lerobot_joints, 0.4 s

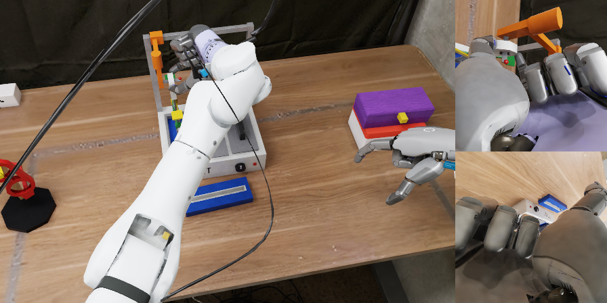R joints -73 -52 22 -100 -5 35 49, 421 -301 188, -8 42 -90, -99 -17 1, 92, tips -76 -107 229, -76 -218 230, -30 -142 132, -9 -145 128, 10 -152 121. L joints 6 -3 38 -71 119 -19 -64, 720 67 265, 20 83 -51, 98 -17 10, 33, tips -57 151 216, -57 198 218, -24 158 120, -4 160 116, 15 165 107. Camera 37 98 885, 59 -13 -79, -22 -98 0
{"right_j1.pos": -73.3, "right_j2.pos": -52.3, "right_j3.pos": 22.3, "right_j4.pos": -100.1, "right_j5.pos": -4.7, "right_j6.pos": 34.9, "right_j7.pos": 48.9, "right_grip.pos": 97, "right_thumb_x.pos": -76.5, "right_thumb_y.pos": -107.1, "right_thumb_z.pos": 229.4, "right_index_x.pos": -75.8, "right_index_y.pos": -217.8, "right_index_z.pos": 229.7, "right_middle_x.pos": -30.1, "right_middle_y.pos": -142.0, "right_middle_z.pos": 132.0, "right_ring_x.pos": -9.4, "right_ring_y.pos": -144.5, "right_ring_z.pos": 128.3, "right_little_x.pos": 9.8, "right_little_y.pos": -151.6, "right_little_z.pos": 120.6, "left_j1.pos": 5.7, "left_j2.pos": -2.6, "left_j3.pos": 38.4, "left_j4.pos": -70.6, "left_j5.pos": 119.1, "left_j6.pos": -18.7, "left_j7.pos": -64.2, "left_grip.pos": 34, "left_thumb_x.pos": -57.0, "left_thumb_y.pos": 151.4, "left_thumb_z.pos": 215.6, "left_index_x.pos": -56.8, "left_index_y.pos": 197.5, "left_index_z.pos": 217.7, "left_middle_x.pos": -24.5, "left_middle_y.pos": 157.6, "left_middle_z.pos": 119.8, "left_ring_x.pos": -3.6, "left_ring_y.pos": 159.6, "left_ring_z.pos": 116.1, "left_little_x.pos": 15.4, "left_little_y.pos": 165.4, "left_little_z.pos": 107.4}

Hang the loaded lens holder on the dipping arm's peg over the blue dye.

{"right_j1.pos": -73.3, "right_j2.pos": -52.3, "right_j3.pos": 22.3, "right_j4.pos": -100.1, "right_j5.pos": -4.7, "right_j6.pos": 34.9, "right_j7.pos": 48.9, "right_grip.pos": 100, "right_thumb_x.pos": -76.5, "right_thumb_y.pos": -107.2, "right_thumb_z.pos": 229.4, "right_index_x.pos": -75.6, "right_index_y.pos": -217.3, "right_index_z.pos": 229.9, "right_middle_x.pos": -30.1, "right_middle_y.pos": -142.0, "right_middle_z.pos": 132.0, "right_ring_x.pos": -9.3, "right_ring_y.pos": -144.5, "right_ring_z.pos": 128.3, "right_little_x.pos": 9.8, "right_little_y.pos": -151.6, "right_little_z.pos": 120.6, "left_j1.pos": 5.7, "left_j2.pos": -2.5, "left_j3.pos": 38.4, "left_j4.pos": -70.6, "left_j5.pos": 118.9, "left_j6.pos": -18.8, "left_j7.pos": -64.1, "left_grip.pos": 60, "left_thumb_x.pos": -61.5, "left_thumb_y.pos": 141.9, "left_thumb_z.pos": 217.1, "left_index_x.pos": -59.8, "left_index_y.pos": 205.0, "left_index_z.pos": 218.5, "left_middle_x.pos": -24.5, "left_middle_y.pos": 157.7, "left_middle_z.pos": 119.7, "left_ring_x.pos": -3.6, "left_ring_y.pos": 159.7, "left_ring_z.pos": 116.0, "left_little_x.pos": 15.4, "left_little_y.pos": 165.5, "left_little_z.pos": 107.4}
